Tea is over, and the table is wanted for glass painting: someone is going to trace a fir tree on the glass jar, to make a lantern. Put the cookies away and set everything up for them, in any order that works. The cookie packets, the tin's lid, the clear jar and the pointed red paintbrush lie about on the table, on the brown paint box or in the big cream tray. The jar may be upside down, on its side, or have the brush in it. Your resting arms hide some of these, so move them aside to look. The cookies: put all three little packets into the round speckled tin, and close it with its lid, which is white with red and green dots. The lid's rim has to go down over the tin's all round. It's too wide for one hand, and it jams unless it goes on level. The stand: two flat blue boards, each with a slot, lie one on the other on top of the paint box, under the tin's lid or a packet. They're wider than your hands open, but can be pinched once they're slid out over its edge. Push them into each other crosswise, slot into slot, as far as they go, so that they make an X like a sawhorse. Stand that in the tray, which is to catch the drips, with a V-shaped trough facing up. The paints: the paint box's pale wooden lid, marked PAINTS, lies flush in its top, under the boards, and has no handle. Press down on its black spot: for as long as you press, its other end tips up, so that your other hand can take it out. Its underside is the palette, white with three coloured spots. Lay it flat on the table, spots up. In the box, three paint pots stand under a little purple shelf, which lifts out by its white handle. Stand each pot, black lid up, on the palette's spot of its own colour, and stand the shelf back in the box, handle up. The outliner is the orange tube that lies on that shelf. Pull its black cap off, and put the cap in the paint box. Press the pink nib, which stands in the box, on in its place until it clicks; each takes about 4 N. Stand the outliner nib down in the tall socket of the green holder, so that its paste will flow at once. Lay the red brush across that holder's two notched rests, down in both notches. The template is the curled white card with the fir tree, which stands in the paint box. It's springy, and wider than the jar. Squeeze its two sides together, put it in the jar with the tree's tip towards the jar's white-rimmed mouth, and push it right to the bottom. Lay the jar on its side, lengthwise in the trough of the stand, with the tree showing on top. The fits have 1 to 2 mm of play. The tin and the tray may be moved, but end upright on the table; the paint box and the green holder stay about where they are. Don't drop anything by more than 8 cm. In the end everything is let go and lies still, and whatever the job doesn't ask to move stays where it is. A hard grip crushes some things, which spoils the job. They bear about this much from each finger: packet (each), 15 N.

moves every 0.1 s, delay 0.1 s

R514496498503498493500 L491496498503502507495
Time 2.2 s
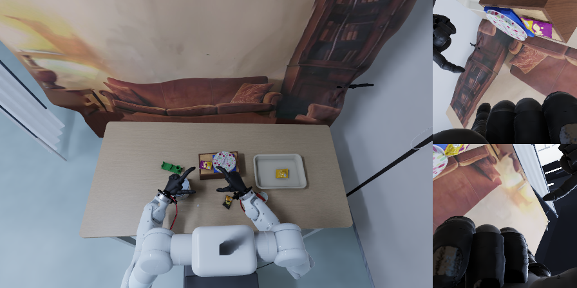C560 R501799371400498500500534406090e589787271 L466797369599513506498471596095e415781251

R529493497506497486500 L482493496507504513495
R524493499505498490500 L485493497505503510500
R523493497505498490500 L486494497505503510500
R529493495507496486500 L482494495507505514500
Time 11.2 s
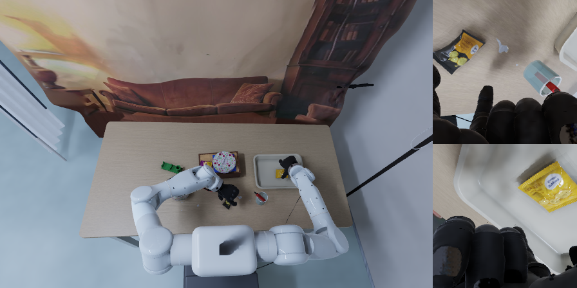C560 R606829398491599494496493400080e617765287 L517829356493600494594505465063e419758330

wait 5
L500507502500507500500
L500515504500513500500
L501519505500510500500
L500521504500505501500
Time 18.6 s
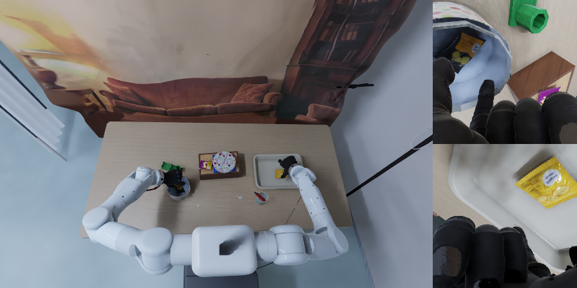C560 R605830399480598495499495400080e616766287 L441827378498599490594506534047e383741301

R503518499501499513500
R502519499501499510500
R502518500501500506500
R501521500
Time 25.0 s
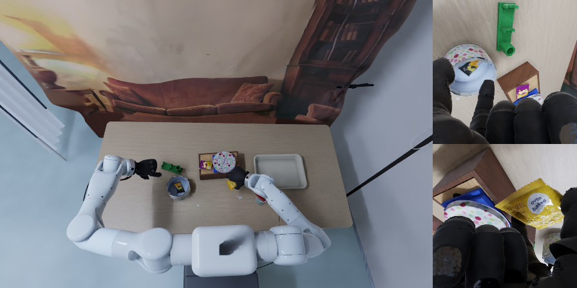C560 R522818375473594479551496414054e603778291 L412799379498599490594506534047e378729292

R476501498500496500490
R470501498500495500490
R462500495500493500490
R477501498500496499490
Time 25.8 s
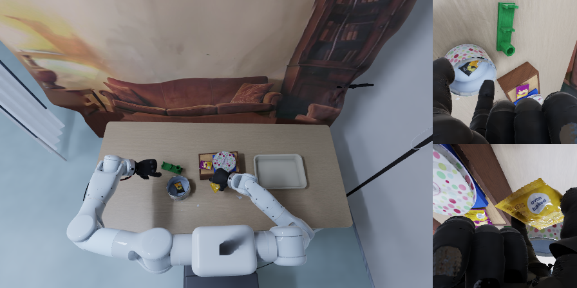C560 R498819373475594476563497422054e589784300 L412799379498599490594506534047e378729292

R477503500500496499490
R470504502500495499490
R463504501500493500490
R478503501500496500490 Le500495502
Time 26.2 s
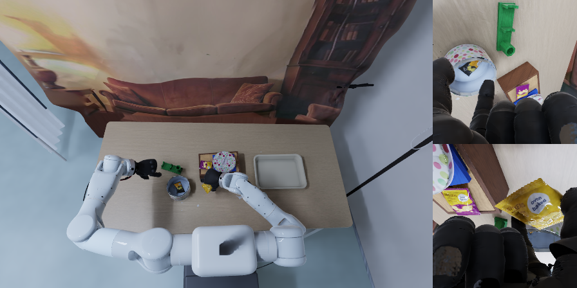C560 R487820372477594474568497427054e581785305 L412799379498599490594506534047e378729292

R478503503500496499490 Le500495502
R470505505500495499490
R463505504500494500490
R478504503500496500490
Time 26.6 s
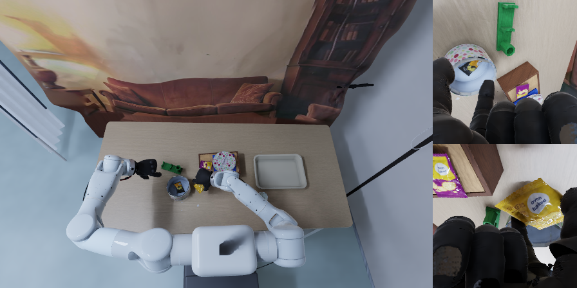C560 R475821373479594473573497431054e573785310 L412799379498599490594506534047e378728292

R478504504500496499490
R470506506500495499490
R463506505500494500490
R478505504500496499490
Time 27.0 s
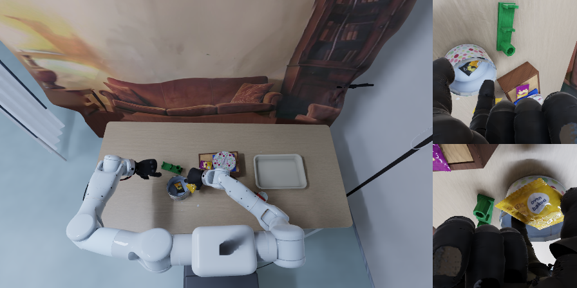C560 R464822375480594471577497436054e564784315 L412799379498599490594506534047e378728292

R479505503500496499490
R471506505500495500490
R464506505500494500490
R478505504500496499490
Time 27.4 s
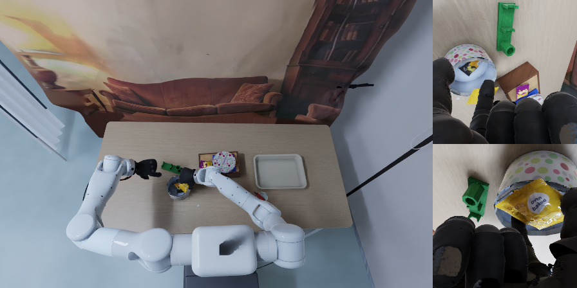C560 R452824376482594470581497442054e554781320 L412799379498599490594506534047e378728292

R482511503500496498490
R481517504500496499490
R483515502500497499490
R494515502
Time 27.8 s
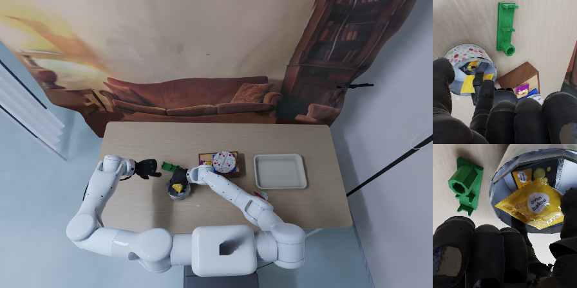C560 R445829377484594469584497446054e547777323 L412799379498599490594506534047e378728292

R499515501
R501511501
R500504500500500500514
R499500500501500500511
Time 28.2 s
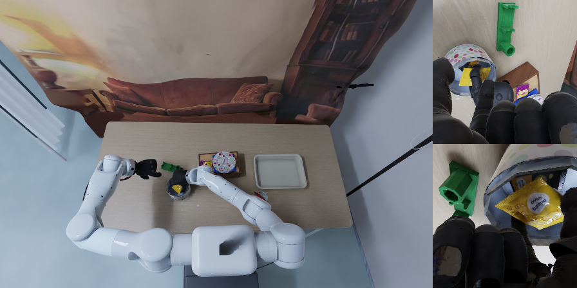C560 R445833377484594469584496446055e545777323 L412799379498599490594506534047e378728292

R500501500501500500505
hold
hold
hold
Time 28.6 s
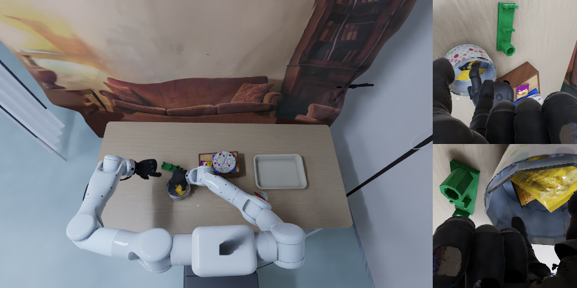C560 R445833378484594470584497446060e545777323 L412799379498599490594506534047e378728292

R500496500
R500491500
R499489500
R500491500
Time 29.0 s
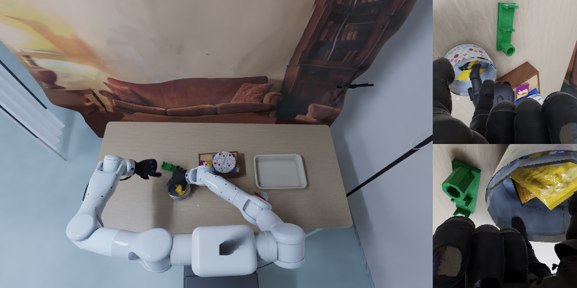C560 R445830378484594470584497446060e546777323 L412799379498599490594506534047e378728292

R500492500
R500492500
R500491500
R500493500
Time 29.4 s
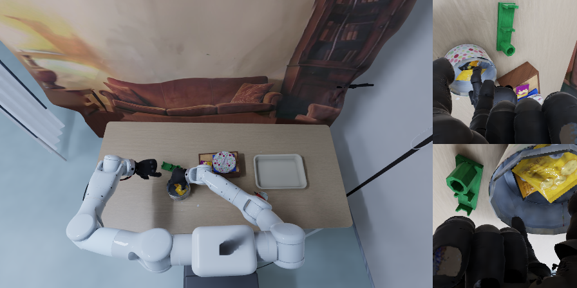C560 R445827377484594470584497446060e546777324 L412799379498599490594506534047e378728292

R500496500
hold
hold
hold
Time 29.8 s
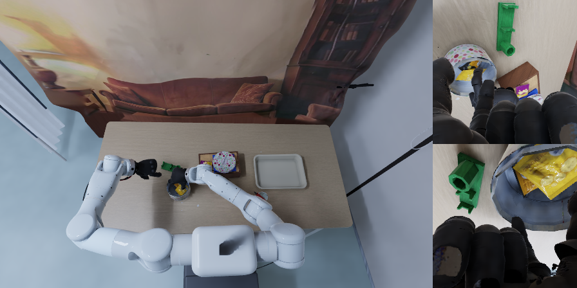C560 R445827377484594470584497446060e548778323 L412799379498599490594506534047e378728292

R510489499498503501500 L511502504500495499500
R520478497497507503500 L523504508499491498500
R523472497497509505500 L530506507498490497500
R514481496498505504500 L520504504498494498500
R517486496498505504496 L521505504498494498506
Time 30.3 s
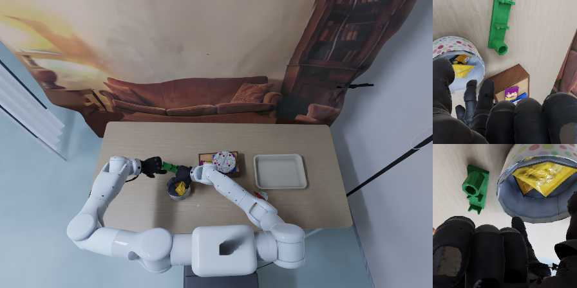C560 R452818376478592468579498439060e554781319 L420800383502599489589503546047e378729293

R527486495497508505500 L527505508498490498506
R531485495497509505500 L532506507498491497500
R531490494497508505500 L530505508499491497505
R533496493496508505500 L530506508499490498500
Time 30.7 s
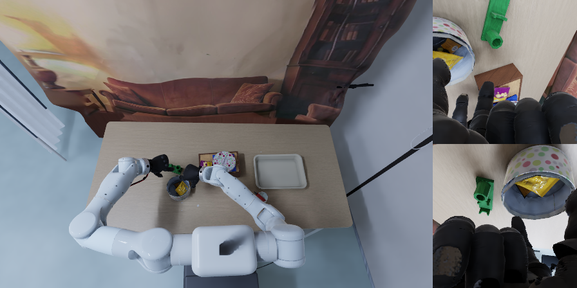C560 R464813374468589466572500430059e563785313 L430802387508599487580502560054e379730295

R536500493496509505500 L531506507498490497500
R522499496498505503500 L521503503499495498500
R522499496498505503495 L520503504499495498500
R529499494497507504495 L525504508498491498500
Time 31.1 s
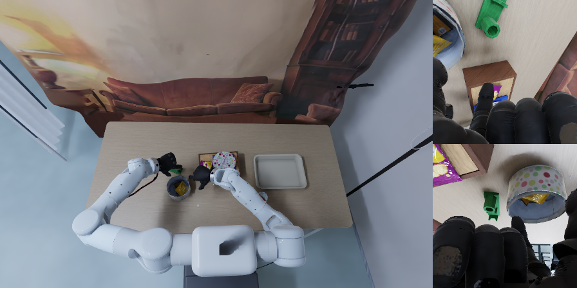C560 R475813373460585466565500424055e573787305 L438804391512598487572500570055e380732298

R537501494497509504500 L532506508498490497500
R523500496498506503500 L521503504499494498500
R523500496498505503500 L520504503499494498506
R529499494497507505500 L525504508499491498506
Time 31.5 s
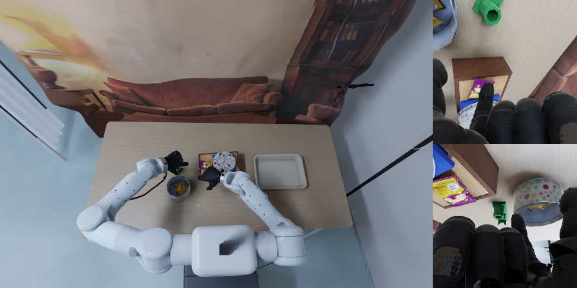C560 R487813371453582466558500418053e581788297 L447806394517598487562500579058e382735302

R537501494496509504500 L532505507498491497500
R523500495498506503500 L522503504499494498500
R523500496498506503495 L521504504499494498500e508513508
R530500494497507504495 L525505507498491497500
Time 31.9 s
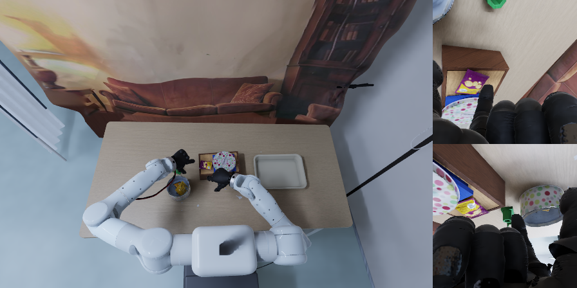C560 R498813369446578468550499413050e589787289 L456808397521597488551500586060e385739306

R538501495497508504500 L532505507498490496500
R524500496498506503500 L521502505499494498500
R524500496498506503500 L521503504499494498507
R529499494497507504500 L524504508499491498507
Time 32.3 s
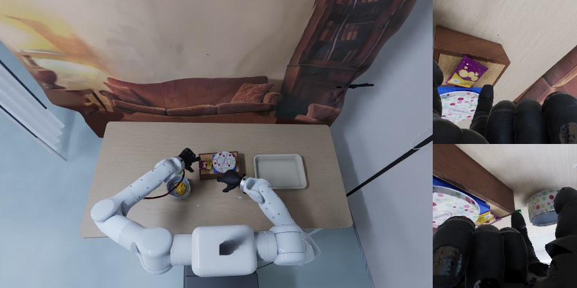C560 R510813367439573470542498409048e596784281 L465809401526596489540500592063e390744311

R537502495496509503500 L531505508498490497500
R524501496498506503500 L520503505499494498500
R524501496498506503500 L520503505499494498500
R530500494497507504500 L524505508498490498500
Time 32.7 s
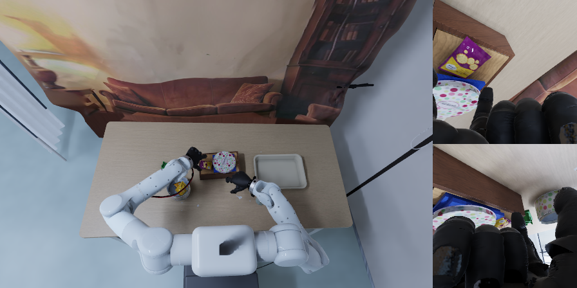C560 R521813365433569473533496406048e602780273 L473811404529595491528501596066e396748317

R538501494497508504500 L532505508498490497500
R525501496498505502500 L520504505499494498500e517514508
R524501495497506502493 L508502502e506509501
R530499494497507504493
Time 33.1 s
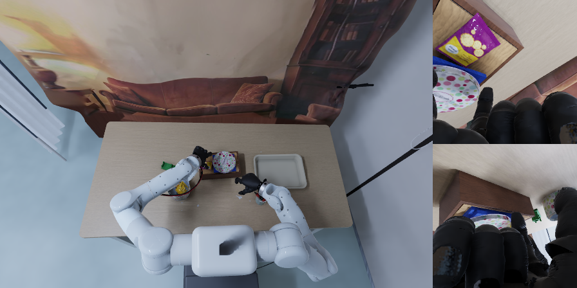C560 R533813363427564477524493403045e606775265 L481812406533594492519502598066e401752321

R538502494497509504500
R525502496498506502500
R525505495497506502500
R531505494497507504500
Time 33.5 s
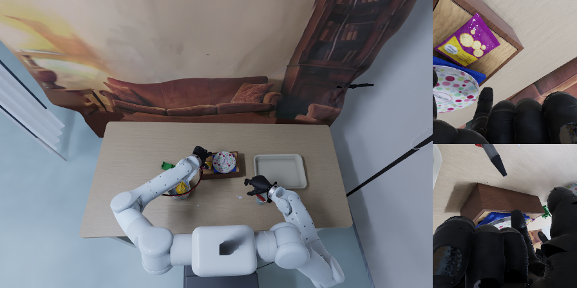C560 R544813362422560482516490402041e609770259 L481812406533594492519502598066e402753321

R536508494496508503500
R524506496497506502500
R518507497498505502496
R516509497498504502500
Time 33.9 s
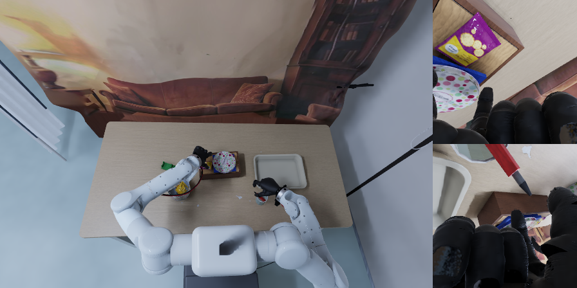C560 R554815360418556486508487401039e609767254 L481812406533594492519502598066e402753321

R516511497498504502500
R513508498499504502500
R511507498499503502500
R508506499499502501500
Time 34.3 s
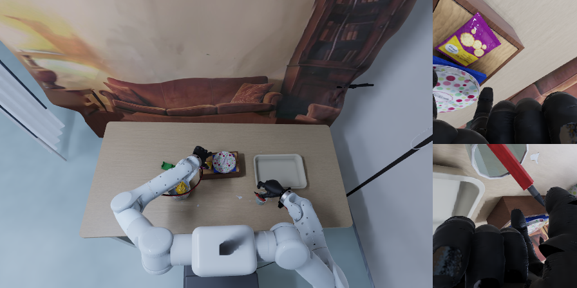C560 R559819359416554489504485401038e609767252 L482812406533594492519502598066e402753321

R508505499499502501500
R507504499499503501500
R507505499499503501500
R507505499
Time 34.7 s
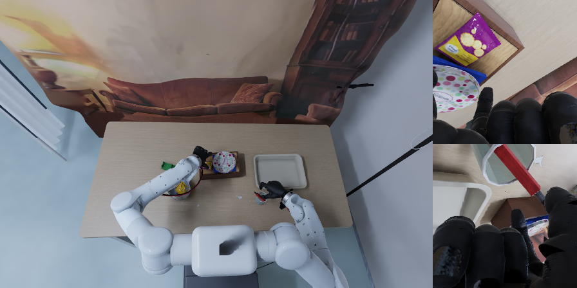C560 R562820359416553491501484401038e608767251 L482812406533594492519502598066e402753321

R505503499
R502501500
hold
hold
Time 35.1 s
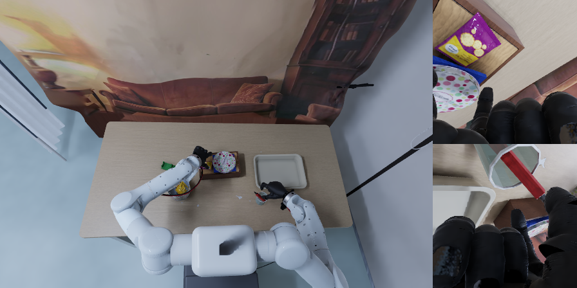C560 R563821359415553491500484401038e608767251 L482812406533594492519502598066e401753321

hold
L497510498500505500500
L495520497500510500500
L492525498500505500500
L495523499
L499521499
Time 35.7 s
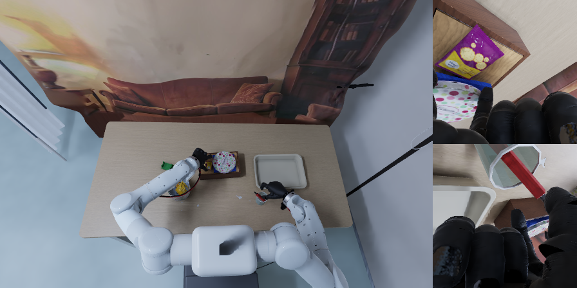C560 R563821359415552491500484401037e608767251 L480820406533594490527501596066e401755320

L500520500
L499512500
L499507499499500501494
L500504500500500500494
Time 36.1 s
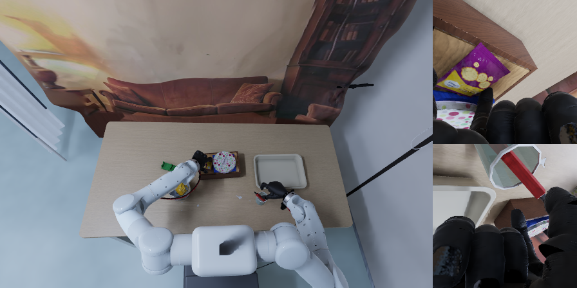C560 R563821359415552491500484401037e608767251 L480826405532594489527502596066e403757319

L500503500500500500486
L500503500500500500489
L499502500500500500484
L498502499500500501484
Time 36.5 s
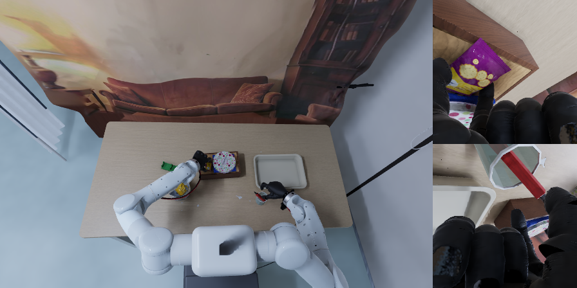C560 R563821359415552491500484401037e608767251 L481826406533594490527501596046e403757320

L498502499500500501486
L499502499499500500492
L499502499499500500492
L499489499500500500492
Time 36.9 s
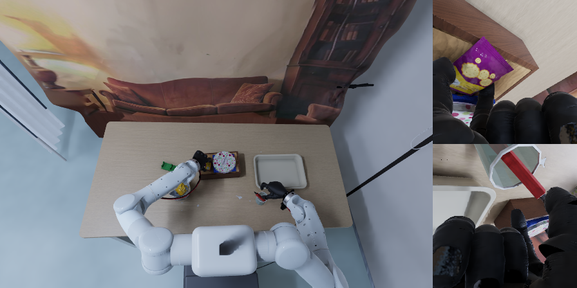C560 R563821359415552491500484401037e608767251 L481826406533594490527501596046e403756319

L499477499
L501479502
L502488504
L501497501
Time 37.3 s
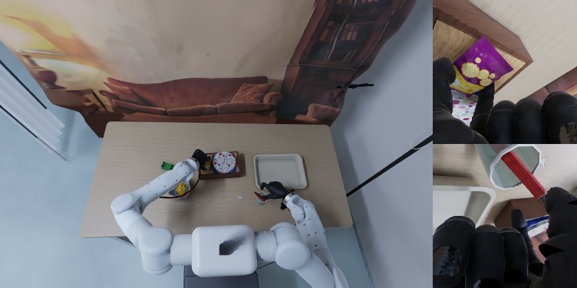C560 R563821359415552491500484401037e608767251 L480821405532594489527502596045e401755319

L501497501
L501497502
L501498502
hold
hold
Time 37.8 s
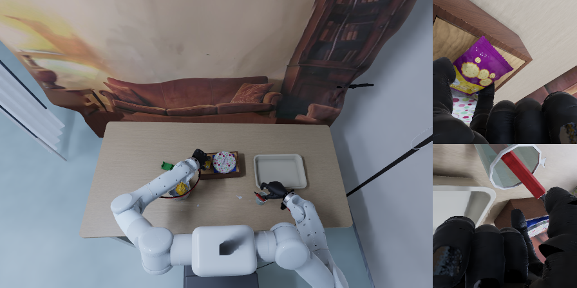C560 R563821359415552491500484401037e608767251 L480820405533594489527501596045e400754318

hold
L488501491
L476503483500499500490
L469506478499498501490
L482504484
L482503484500499500490
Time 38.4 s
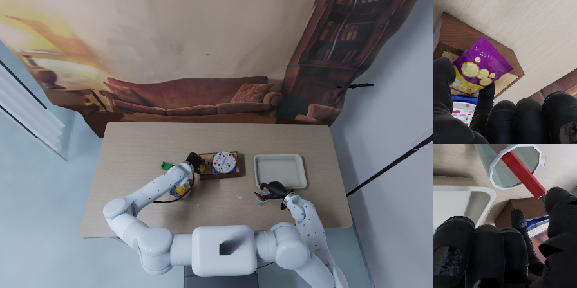C560 R563821359415552491500484401037e608767251 L471821399532594490526501597045e394752312

L476504480500498500490
L470506477
L482504484
L482505484499499500490
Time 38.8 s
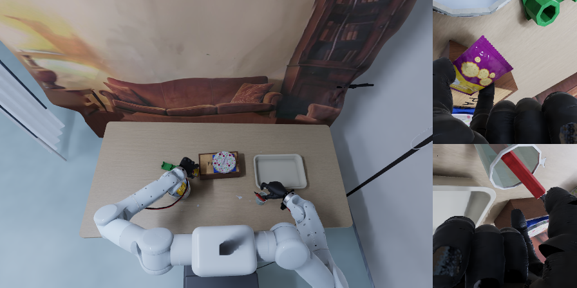C560 R563821359415552491500484401037e608767251 L462822392532594491523501597045e388748304

L477505480
L469506477499498500490
L481504484
L482505484
